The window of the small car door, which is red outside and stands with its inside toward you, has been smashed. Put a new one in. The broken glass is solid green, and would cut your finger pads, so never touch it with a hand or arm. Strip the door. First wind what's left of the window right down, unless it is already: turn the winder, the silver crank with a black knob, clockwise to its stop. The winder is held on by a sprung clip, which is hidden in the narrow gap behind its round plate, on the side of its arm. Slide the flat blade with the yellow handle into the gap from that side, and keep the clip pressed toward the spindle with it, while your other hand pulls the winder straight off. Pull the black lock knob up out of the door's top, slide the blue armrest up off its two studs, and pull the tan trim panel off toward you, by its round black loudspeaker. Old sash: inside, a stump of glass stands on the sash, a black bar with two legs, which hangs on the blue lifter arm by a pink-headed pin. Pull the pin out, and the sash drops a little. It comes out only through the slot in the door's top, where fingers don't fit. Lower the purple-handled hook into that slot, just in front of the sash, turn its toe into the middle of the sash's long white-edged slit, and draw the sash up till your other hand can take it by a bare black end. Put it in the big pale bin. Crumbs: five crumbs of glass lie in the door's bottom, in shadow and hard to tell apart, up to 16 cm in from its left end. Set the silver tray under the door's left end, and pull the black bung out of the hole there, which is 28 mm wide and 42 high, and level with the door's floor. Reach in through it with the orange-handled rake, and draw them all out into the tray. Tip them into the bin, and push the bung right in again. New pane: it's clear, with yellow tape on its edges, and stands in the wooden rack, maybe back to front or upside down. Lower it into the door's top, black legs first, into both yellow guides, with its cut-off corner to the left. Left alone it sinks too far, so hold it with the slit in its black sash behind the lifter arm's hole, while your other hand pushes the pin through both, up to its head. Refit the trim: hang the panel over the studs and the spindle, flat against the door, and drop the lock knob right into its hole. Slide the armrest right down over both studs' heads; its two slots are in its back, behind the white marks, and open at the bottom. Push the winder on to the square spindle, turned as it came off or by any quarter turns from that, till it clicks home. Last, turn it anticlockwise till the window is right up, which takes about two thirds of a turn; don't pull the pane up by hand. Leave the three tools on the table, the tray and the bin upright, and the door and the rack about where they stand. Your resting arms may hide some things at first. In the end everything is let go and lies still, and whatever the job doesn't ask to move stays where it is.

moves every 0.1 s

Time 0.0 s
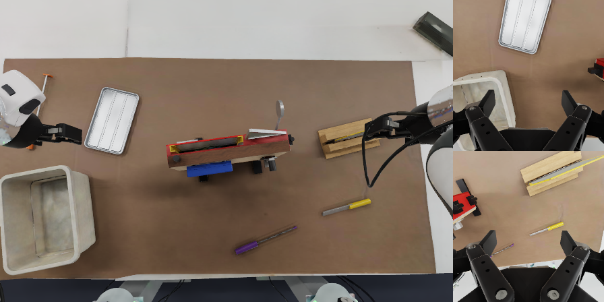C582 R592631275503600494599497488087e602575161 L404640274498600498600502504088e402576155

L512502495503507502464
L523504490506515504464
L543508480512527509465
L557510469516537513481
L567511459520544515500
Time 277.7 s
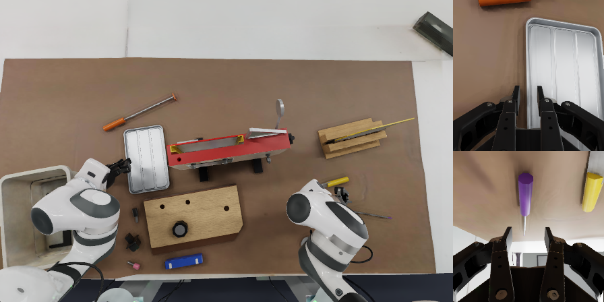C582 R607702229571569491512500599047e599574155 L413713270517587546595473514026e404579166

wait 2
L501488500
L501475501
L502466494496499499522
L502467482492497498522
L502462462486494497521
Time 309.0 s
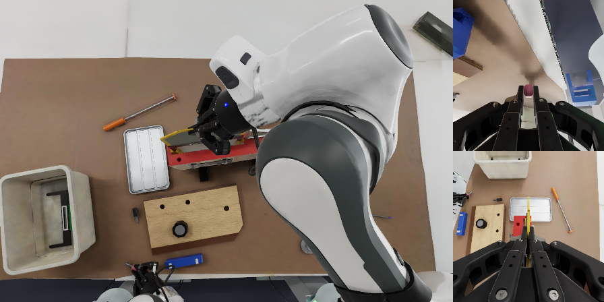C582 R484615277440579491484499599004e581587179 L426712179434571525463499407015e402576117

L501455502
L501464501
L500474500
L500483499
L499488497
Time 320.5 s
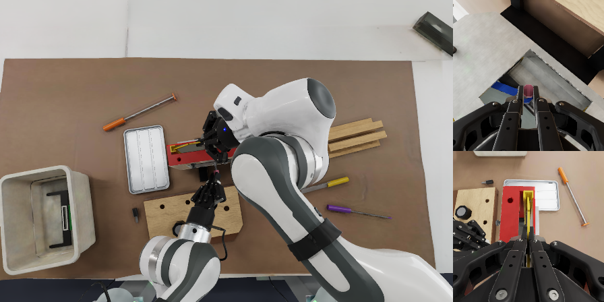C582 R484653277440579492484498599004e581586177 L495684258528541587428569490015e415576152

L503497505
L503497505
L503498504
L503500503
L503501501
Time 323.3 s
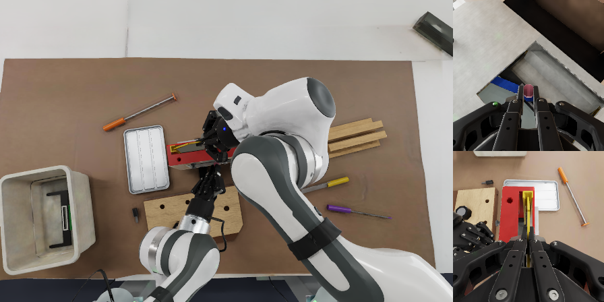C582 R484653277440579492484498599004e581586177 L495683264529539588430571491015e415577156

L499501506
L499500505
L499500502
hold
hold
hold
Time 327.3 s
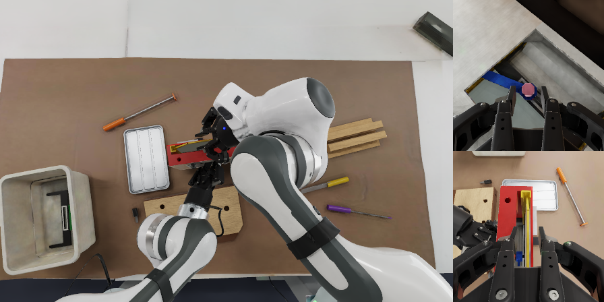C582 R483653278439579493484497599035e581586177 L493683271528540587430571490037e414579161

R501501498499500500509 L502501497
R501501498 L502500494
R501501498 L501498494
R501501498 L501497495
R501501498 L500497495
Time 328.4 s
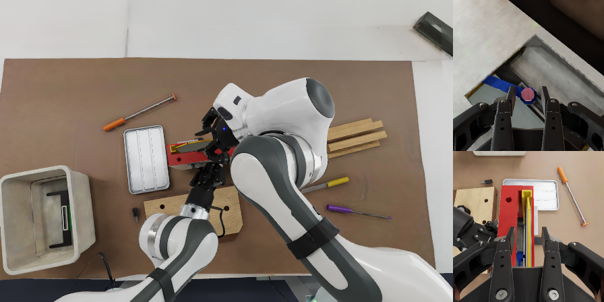C582 R483653277440579492484498599039e581586177 L494684271529540587430571491038e415579162

L498497499
R505493500 L499498493
R509487501 L501499487
R514480502 L502499481500500501540
R517474503 L503499478500500501540
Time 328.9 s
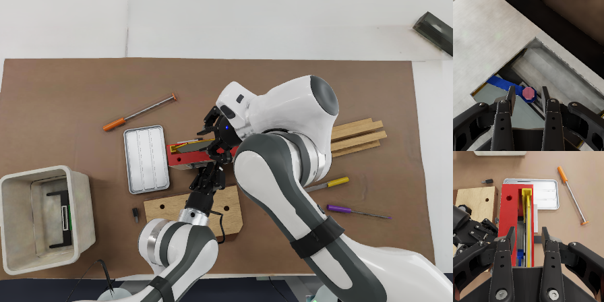C582 R485652278440579492484498599039e582586177 L495683267530539587430571492045e415578158

R524464501 L503496470500499501540
R530456500 L504494463499498500528
R536451486 L504492461500498500514
R540448472 L503490462
R548451456 L500492475
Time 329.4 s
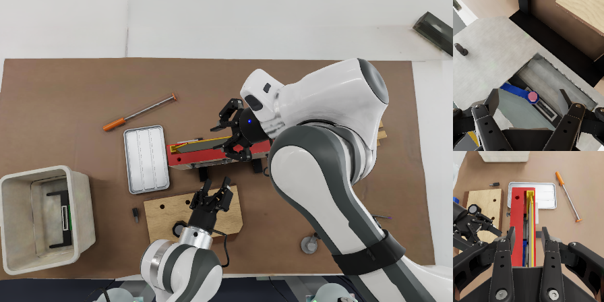C582 R496636276438578491484498599039e588582172 L497682255531539587429571493080e415576149

R555455444 L498495486
R570473448502500495500 L497498495499497500500
R582490455503499492500 L498501499498497500500
R589505465505497487500 L500502500498497500500
R591513471507495484500 L501502500
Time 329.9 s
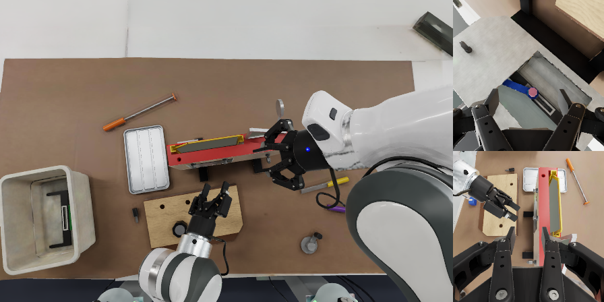C582 R522628262446584492483498598039e600574154 L496680252529539587430571492080e415575145

R590515475508493482500 L502501500
R588513476509492481500 L502501501
R587511476509491481500 L502501501
R587510476510491481500 L502501502
R588509476510491480500 L502501502
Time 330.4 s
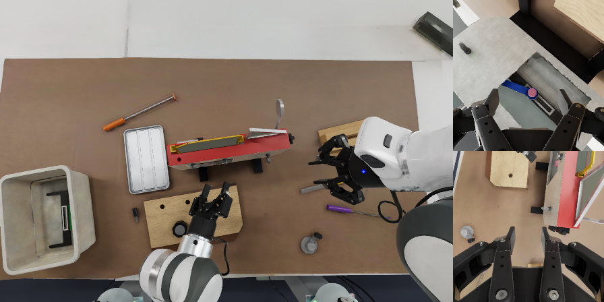C582 R555633256468595497473494596039e607572142 L496681252528539587430570491080e415575145

R588509476510491480500 L501501502
R584509476509492481500 L501501502
R581508477509492482500 L501501502
R567507480508493485500 L502501502
R555505484508493487500 L502501501
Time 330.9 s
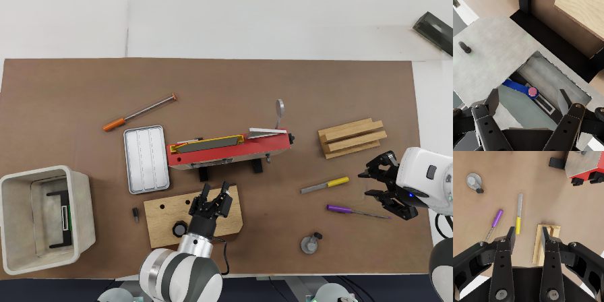C582 R585636250491600503464494593039e611573130 L496680252528539588429570491080e415575145

R533502490506495492500 L502502501
R518501495505496495500 L501502500
R508499499505497497500 L501502500
R506499502505497498500
R505498503504497498500
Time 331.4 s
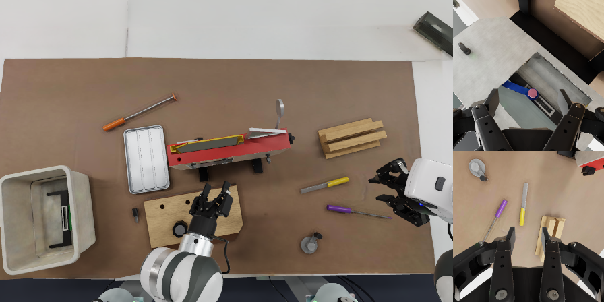C582 R590637248495600505462493592039e612574125 L497681252528540587430570491080e415575146

R505498502504497498500
R504497500503498498500
R503498499
R501498499
hold
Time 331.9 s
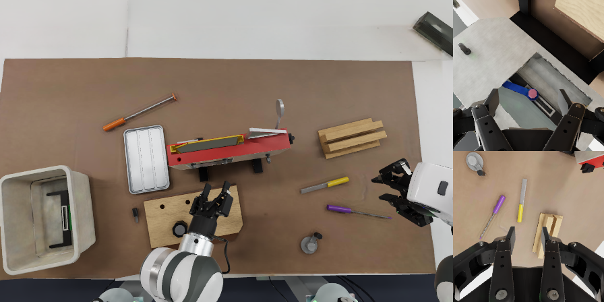C582 R591637248496600508460491591039e613574124 L497681252529540587430570491080e415575146

hold
hold
hold
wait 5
L491505489493502504500
L482511479486505509500
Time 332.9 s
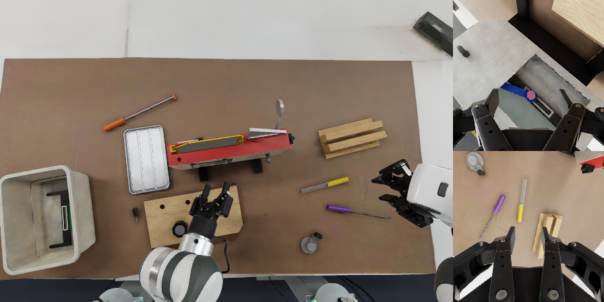C582 R591637248496600508460491591039e613574123 L497682252529541587429570491080e415575146

L466518464476507517500
L468509470481506514500
L464508469483505514500
L466508469484505512500
L471510468486504512500
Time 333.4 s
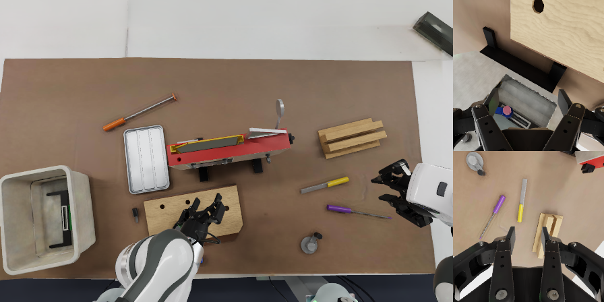C582 R591637248496600508460491591039e613574123 L489688240526570567416551480080e412575140

L460515463481507515500
L448523449474510521500e445497471
L435531434465512527500e427498479
L424539418456515533500e420500487
L422544410452516534500e426501492
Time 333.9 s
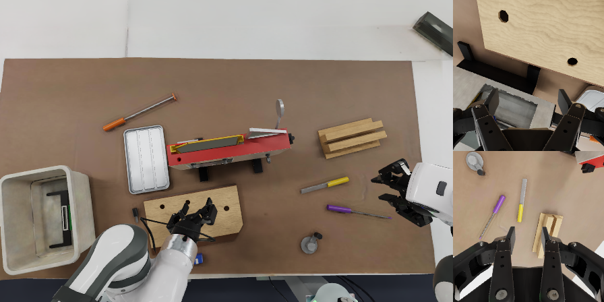C582 R591637248496600508460491591039e613574124 L479690236514582555408532476080e406574135

L425548401448517532500e435501498
L441544405452516525500e447502500
L458535416460515516500e459502501
L475522437473511508500e471502500
L487508464487506502500
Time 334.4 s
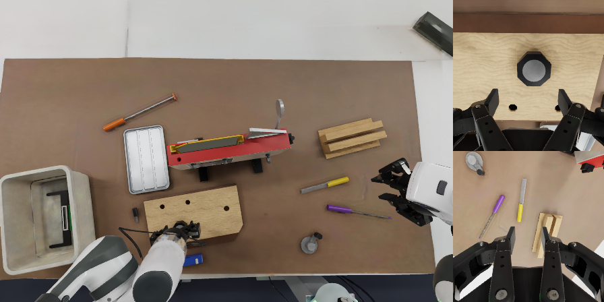C582 R591637249496600508460491591039e613574124 L465702215497599516402500483080e394574136

L492501483496502501500
L494498489
L494497491
L495497492
L496497493
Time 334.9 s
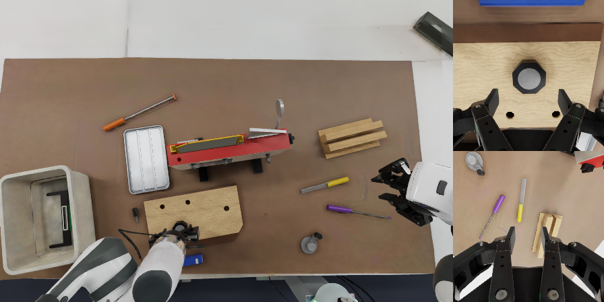C582 R591637249496600508460491591039e613574124 L464702213497599514401499484080e393574136

L497497495
L498498496
L499499498
hold
hold
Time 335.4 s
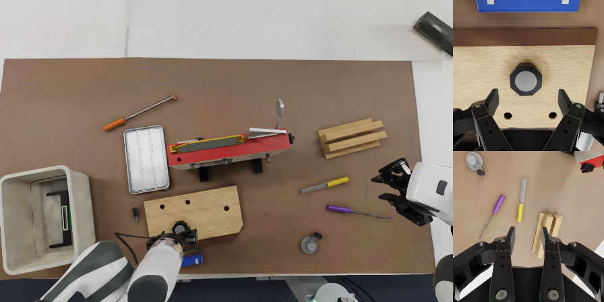C582 R591637249496600508460491591039e613574124 L463701211497599514401500484080e391574134

L501501502
L501501502
L501501502
L501501502
L500501503
L500501503
L500501503
L501509502
L502517502500500499500
L503521502
L503524502
L502524502
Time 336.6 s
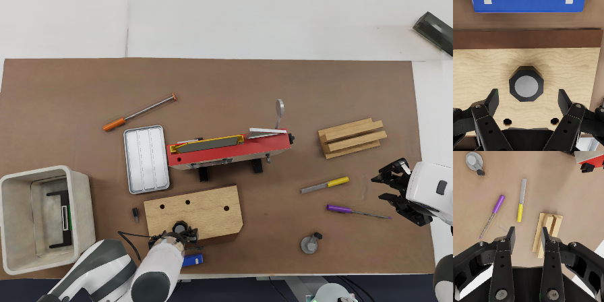C582 R591637249496600508460491591039e613574124 L463706211497599513401499484080e394574136

L502523502
L502520502
L502517502
L501514502
L501513502
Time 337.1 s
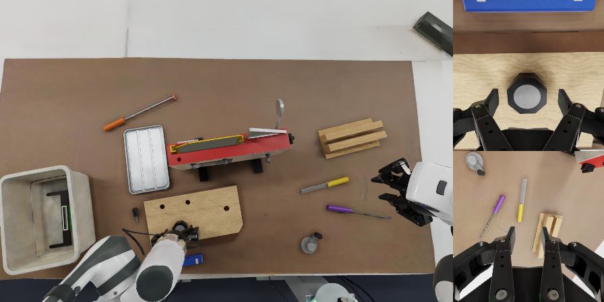C582 R591637248496600508460491591039e613574124 L463711211497599512401499484080e398574140

L501510502
L501507502
L501505502
L501504502
L501503502
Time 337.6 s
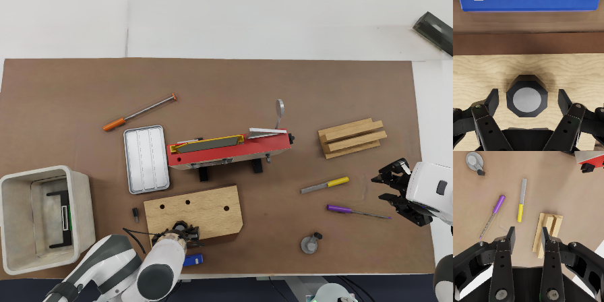C582 R591637248496600508460491591039e613574124 L463712211497599512401499484080e399574141

L501503502
L500503502502499500460
L499503501501499500460
L500502501501499500460
L500501501500500500460
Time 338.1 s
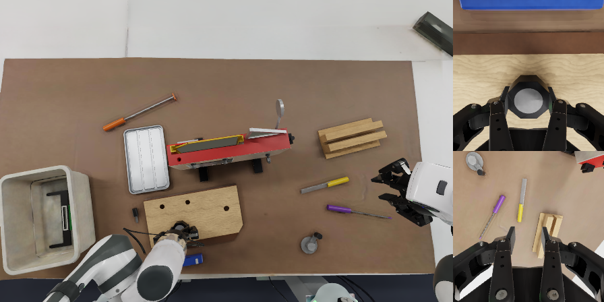C582 R591637248496600508460491591039e613574124 L464713211498599513401500484051e400574141

L500500501500500500460
L500500501500500500460
L500500501500500500460
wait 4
L500491500
L500481500
L500470500
L500458500
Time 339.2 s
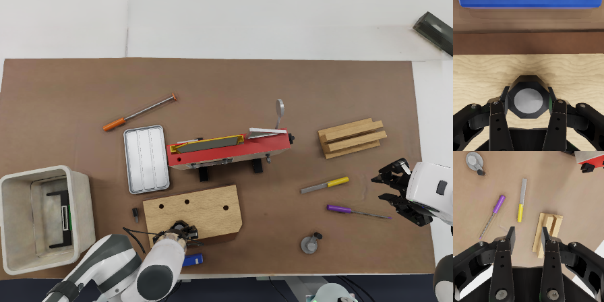C582 R591637248496600508460491591039e613574124 L463713212498599513401500484051e399574141

L501451499
L503448497
L503458495
L503469493
L503479492
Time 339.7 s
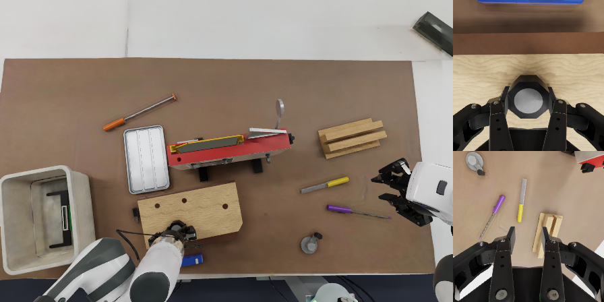C582 R591637248496600508460491591039e613574124 L463702214496599515402499482051e393574135

L503484492498502499490
L504486492498502499490
L504486492498502499490
L504486493498502498490
L503488496
